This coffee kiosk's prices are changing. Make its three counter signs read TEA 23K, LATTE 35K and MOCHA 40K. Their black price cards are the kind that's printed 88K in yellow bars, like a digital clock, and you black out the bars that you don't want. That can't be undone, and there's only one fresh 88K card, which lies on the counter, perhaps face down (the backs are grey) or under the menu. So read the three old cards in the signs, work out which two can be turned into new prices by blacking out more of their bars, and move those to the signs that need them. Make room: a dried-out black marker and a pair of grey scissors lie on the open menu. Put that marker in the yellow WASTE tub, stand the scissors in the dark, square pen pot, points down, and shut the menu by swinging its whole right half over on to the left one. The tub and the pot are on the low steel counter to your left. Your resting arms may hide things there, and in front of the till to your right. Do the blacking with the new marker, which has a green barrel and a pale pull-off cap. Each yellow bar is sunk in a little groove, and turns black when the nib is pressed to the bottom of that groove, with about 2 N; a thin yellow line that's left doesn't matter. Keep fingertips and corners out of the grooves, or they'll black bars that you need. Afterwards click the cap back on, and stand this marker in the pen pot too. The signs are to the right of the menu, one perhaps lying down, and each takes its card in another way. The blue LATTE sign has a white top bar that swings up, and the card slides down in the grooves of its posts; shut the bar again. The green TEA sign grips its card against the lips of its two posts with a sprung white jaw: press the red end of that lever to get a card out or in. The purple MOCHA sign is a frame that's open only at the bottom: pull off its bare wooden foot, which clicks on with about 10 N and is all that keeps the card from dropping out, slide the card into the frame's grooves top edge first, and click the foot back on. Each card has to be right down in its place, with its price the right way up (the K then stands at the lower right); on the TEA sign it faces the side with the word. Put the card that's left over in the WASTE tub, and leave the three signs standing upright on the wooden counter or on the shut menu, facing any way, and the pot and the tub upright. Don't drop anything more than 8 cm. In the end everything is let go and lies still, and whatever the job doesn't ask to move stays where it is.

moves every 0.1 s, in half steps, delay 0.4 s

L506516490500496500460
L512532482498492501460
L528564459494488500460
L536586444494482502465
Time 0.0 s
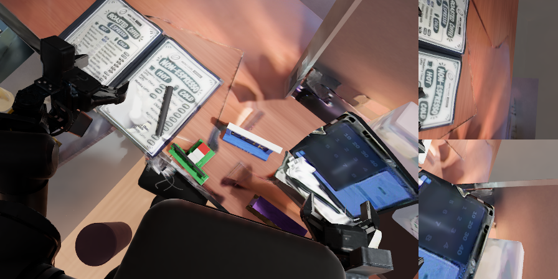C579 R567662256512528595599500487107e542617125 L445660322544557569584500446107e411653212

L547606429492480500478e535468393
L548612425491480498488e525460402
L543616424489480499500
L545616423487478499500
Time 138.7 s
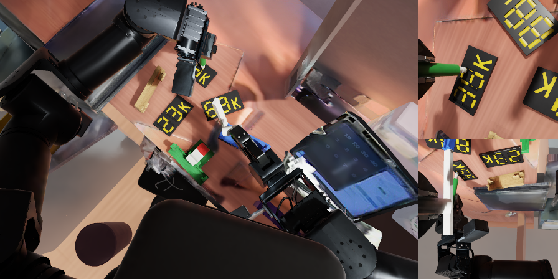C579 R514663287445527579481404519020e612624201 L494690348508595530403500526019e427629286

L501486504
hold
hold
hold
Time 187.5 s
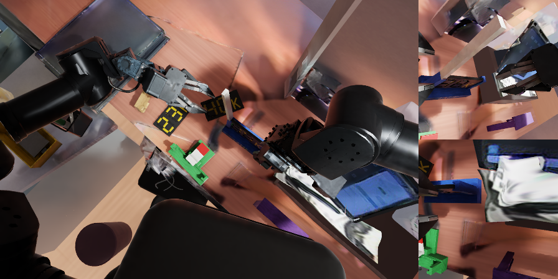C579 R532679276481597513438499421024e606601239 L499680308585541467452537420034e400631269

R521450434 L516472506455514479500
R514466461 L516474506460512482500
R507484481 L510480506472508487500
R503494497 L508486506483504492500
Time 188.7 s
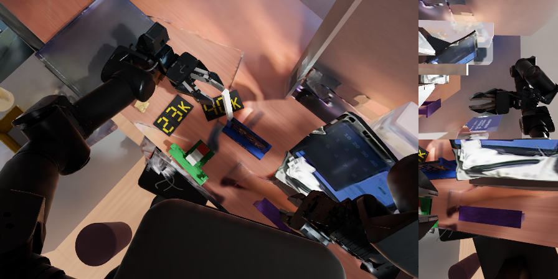C579 R540658245481597514439499421024e620589218 L504668309578483440439500421034e428642274

L535492468501502502500
L534494466
L519498478501502502475
L506502490501502502475
L499502498500500500482
L499502498500500500493
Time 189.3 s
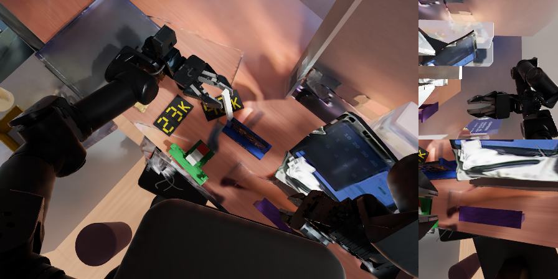C579 R540658246481597514439499421024e620589218 L510667305579484441440500420034e426642273

L499502498500500500493
L499502498500500500493
hold
hold
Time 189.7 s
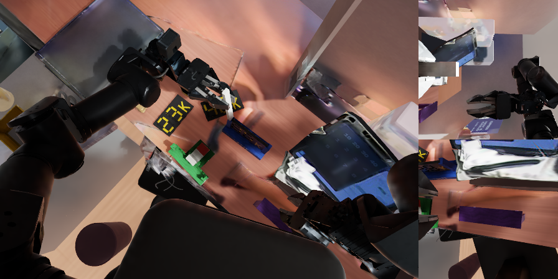C579 R540658246481597514439499421024e620589218 L511666304578484440439500421016e425642273

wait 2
L507500494507500509490
L513500488511500516490
L521504480520502528490
L530506473529502536490
L535512468535502544490
L534516466536502548490
L532522466537502550490
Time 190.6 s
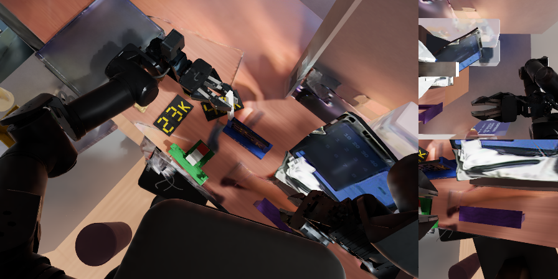C579 R540658246481597514439499421024e620589218 L514666302580494440440500420016e421640274

L531526469537502550490
L529532471539502549490
L527536472539504549490
L526542472536504548490e561488533
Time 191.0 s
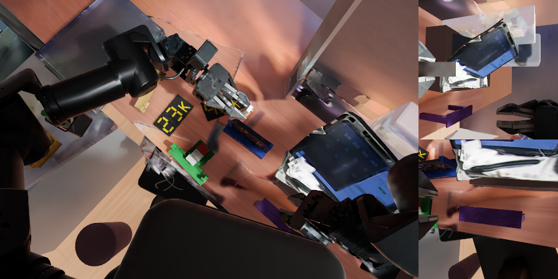C579 R540658246481597514439499421024e620589218 L521668296576532443440500420016e413632278

L524542475536502548490e579492532
L523544477536502546490
L521544478536504546490
L514544484533502545490
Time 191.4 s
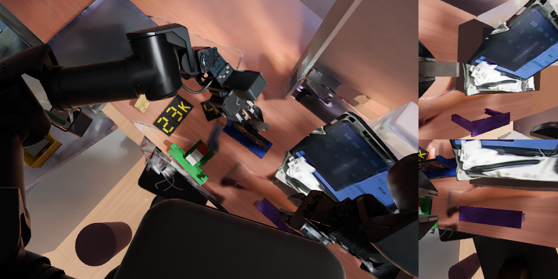C579 R540658246481597514439499421024e620589218 L528675292557570457440501420016e418625286

L509542489530502541490
L505534495526502534490
L503530497523502529490
L502522499517502522490
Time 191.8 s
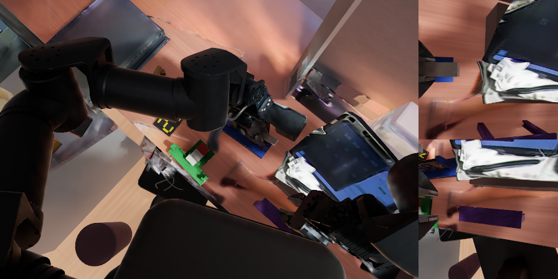C579 R540658246481597514439499421024e620589218 L531685288529593479440501420016e437623291

L502514501513502517490
L502506501507494509490
L502500499503486503490
L504498499500480500490
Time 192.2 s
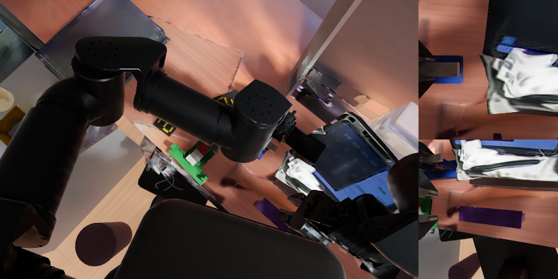C579 R540658246481597514439499421024e620589218 L532692287507600496440500420016e455619292

L507498496500480500490
L507498496500480500490
L507498494500482500490
L505500496501490502490
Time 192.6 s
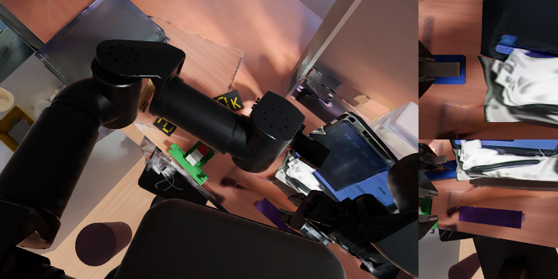C579 R540658246481597514439499421024e620589218 L532694287500600500445500417016e461619290

L504502499
L502502501501500502517
L501500502501500502517
L500500500501500502515
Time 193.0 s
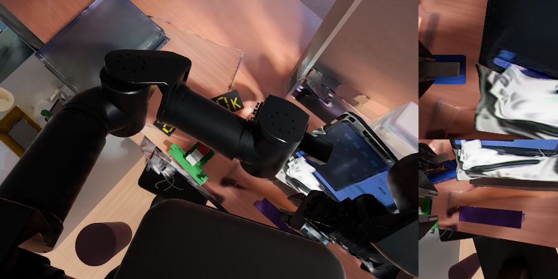C579 R540658246481597514439499421024e620589218 L533694286500600500456500410016e464622288

L500498500500500500505
hold
hold
hold
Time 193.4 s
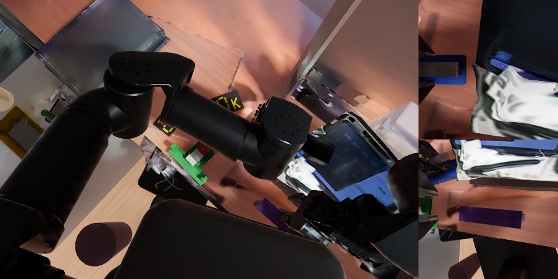C579 R540658246481597514439499421024e620589218 L533694286499600501456500410029e465622288

hold
L501478502
L501460502
L504452505501500498500e485536483
L505450509505498495500e481562470
L492476486e481566468
L490488480e487546475
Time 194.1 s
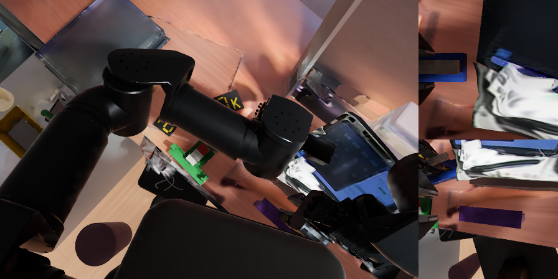C579 R540658246481597514439499421024e620589218 L533692285498600499455498411032e465621288

L491498482e494526485
L495504491
hold
hold
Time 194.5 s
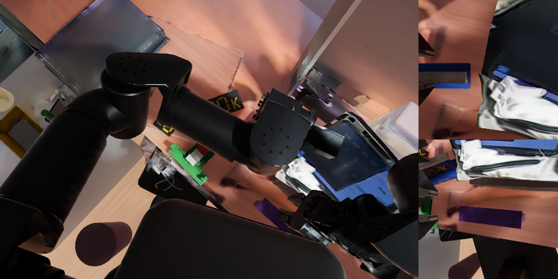C579 R540658246481597514439499421024e620589218 L534685288501600501456501410032e463623287

hold
L485486504500506500500
L470472510500512500500
L448476516497532490540
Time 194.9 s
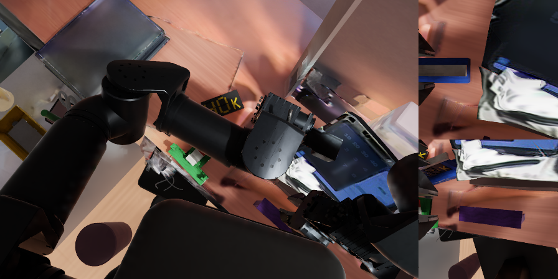C579 R540658246481597514439499421024e620589218 L533685286500600500456501410032e461626286

L431488513495550483540
L416500511492556479529e332500507
L417504508492560479511e337482497
L416502519498560484500
L412508520503560489500
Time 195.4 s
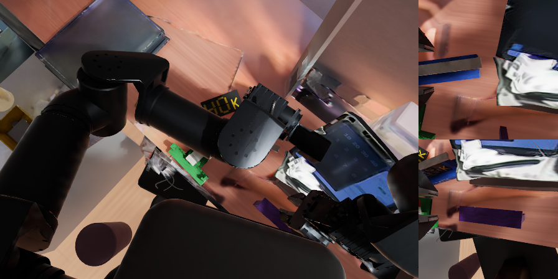C579 R540658246481597514439499421024e620589218 L526681288505600499441502420052e450624289

L421508522506554492500
L429508522507548494500
L439510521507542496500
L443512520505538496500
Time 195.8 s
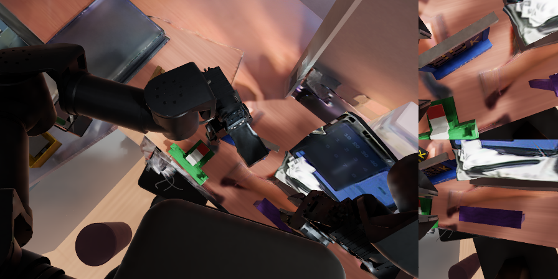C579 R540658246481597514439499421024e620589218 L510682290515598490412509454071e419621289

L436518524508548498500
L423524530512556499500
L419538531514558505500
L419548531515558508500e496496499
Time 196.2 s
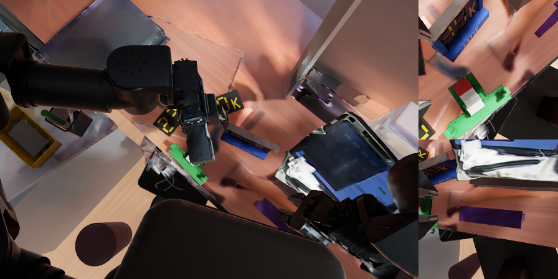C579 R540658246481597514439499421024e620589218 L497684293517598489402515488071e405614286

L429560530516554512500e511510503
L440568529515548517500
L461552515510534514500
L475534509507520509500
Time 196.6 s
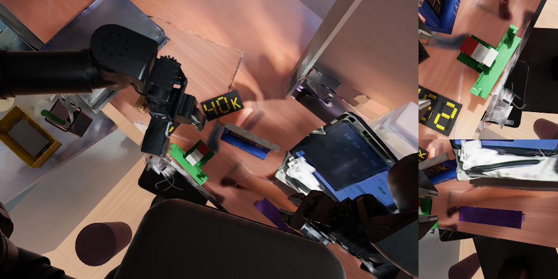C579 R540658246481597514439499421024e620589218 L482690298512599491406514531071e400609285

L491516505503510503500
L498506499
hold
hold
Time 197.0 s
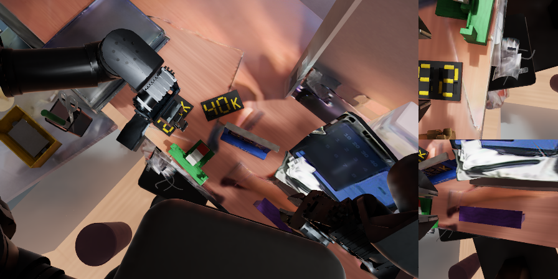C579 R540658246481597514439499421024e620589218 L471701303501600499419502558071e403611286

hold
L489518499
L481532497
L479544493
L482546495
L490544494
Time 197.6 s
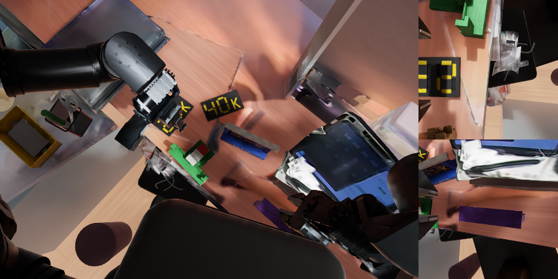C579 R540658246481597514439499421024e620589218 L471703303501600500420500561071e403611286

L496542495
L501524498
L499508498
hold
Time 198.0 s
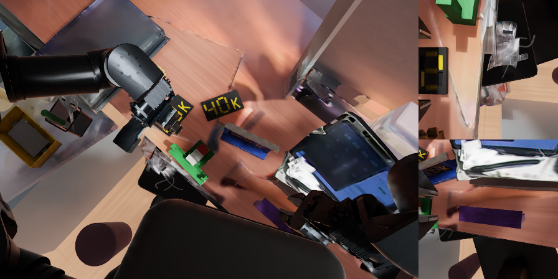C579 R540658246481597514439499421024e620589218 L467711303501600500421500561071e403613285

hold
L500500500500500500460
L500500500500500500460
L500500500500500500460
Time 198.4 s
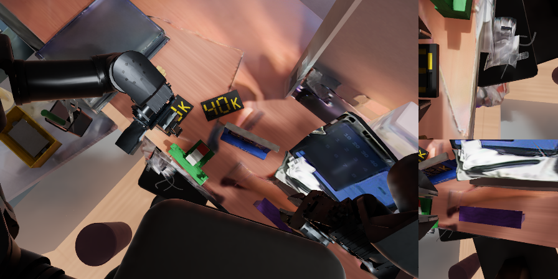C579 R540658246481597514439499421024e620589218 L467715302500600500420500561071e404615285

L500500500500500500460
L500500500500500500460
hold
hold
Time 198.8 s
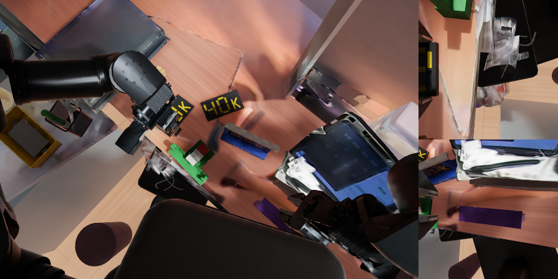C579 R540658246481597514439499421024e620589218 L467715302500600500420500561062e404615285

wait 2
R487504514499498504511 L505482496
R473508528500496508511 L510464491
R445516555498494517508 L494442500515516500490
R423522575496492524500 L472430510527532499490
R412524587497490526500 L455432517534542501490
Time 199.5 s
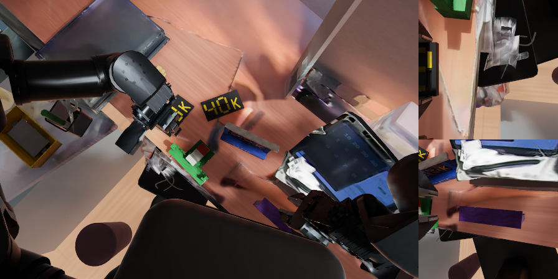C579 R540658246480597514439499421025e619589219 L467714302500600500420500561062e403615285

R410526587497490528500 L448438523537546504490
R408526586497490528500e448566554 L452448522538546510490
R408526586495490528500e443568549 L456454522541542514490
R405526584495490528500 L466462520540540516490
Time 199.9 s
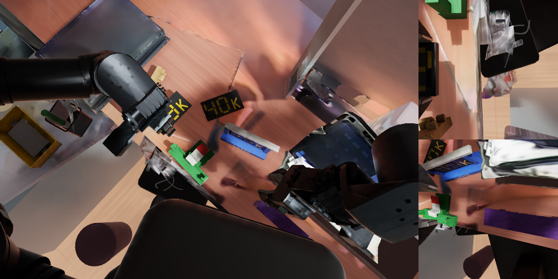C579 R529662259468594512444491418035e615594228 L463704303500599512430491571062e397610283

R406528586495492528500 L470468519538536518490
R407528584495490528500 L479476514534530518490
R409530583495490528500 L482482511527524515490
R417528577496492524500 L485484513528524517490
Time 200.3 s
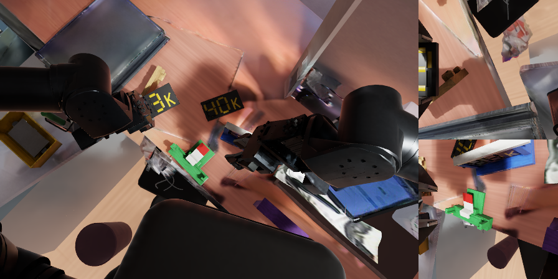C579 R511666278449586508453480414035e604605239 L454694309500591541458463583062e388603278

R426526570498492521500 L485482513532526518490
R447520550498494515500 L492482508535532521490
R467516530498498509500 L493480506537536527490
R483508513 L506482498535538530490
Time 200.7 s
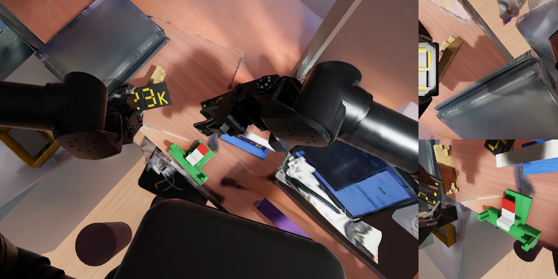C579 R492671296432574502465470411035e592611248 L449688314500578562481439577062e386603275

R494504502 L517484493533540530490
L532484489531542531490
L539484483529542531490
L545486481527538530490
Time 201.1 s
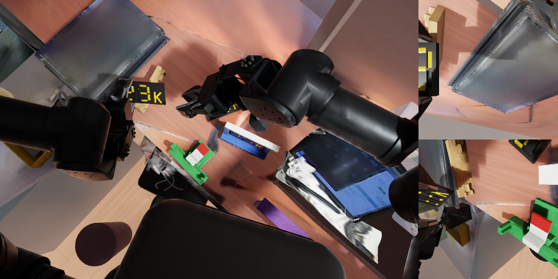C579 R483674305425567499471466410035e582614253 L447683318505559581510419558062e387605275

L541488484524534529490
L535484501523528523490e585482561
L524488506515520517490e558486538
L509496504506508507490
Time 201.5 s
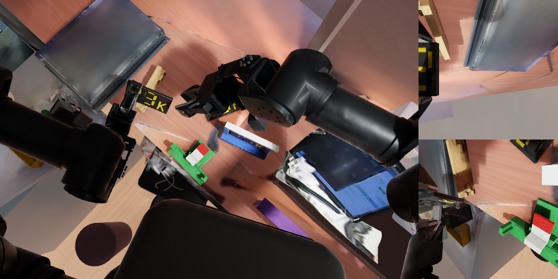C579 R482674306425566499471466410035e582614254 L453680315518542589541415532062e394608281

L503498503
hold
hold
hold
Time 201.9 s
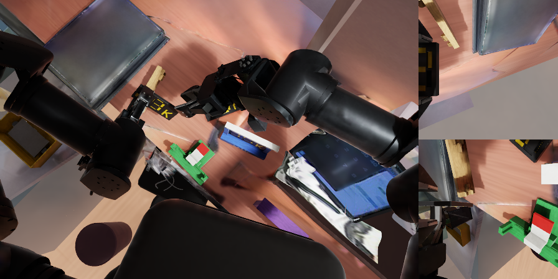C579 R482674305425566499471466410035e582614254 L458678314528535590556418514062e408606291

R490512503
R478522504
R466532503498500499500
R459534503
R463532502
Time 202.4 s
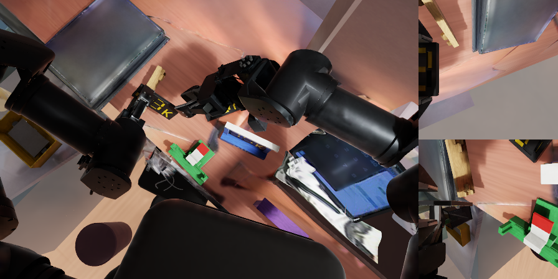C579 R482674306425566499471466410035e581615254 L459678314528534590556418513062e408606291

R468528498
R481516499500500500465
R492506500500500500465
R499500502500500500477
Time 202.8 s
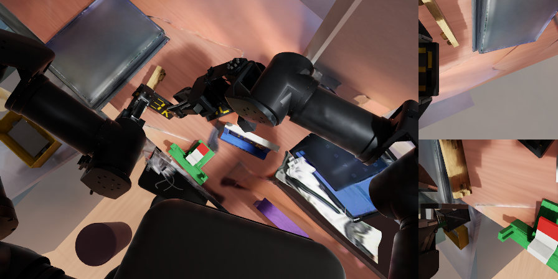C579 R476680306425567498471465411035e576617255 L459678314528534590556418513062e408606291

R501500502500500500494
R501500502500500500494
R501500502500500500494
hold
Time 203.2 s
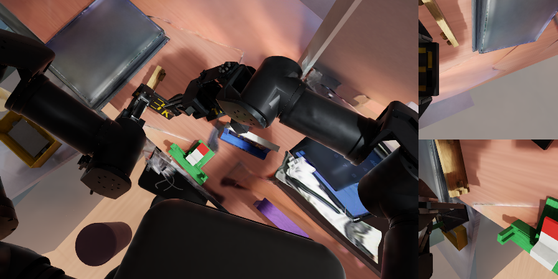C579 R473683306425567498471465411007e572619256 L459678314528534590556418513062e408606291

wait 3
L501500498500500500517
L501500498500500500517
L500500500500500500515
L500500500501500502505
hold
hold
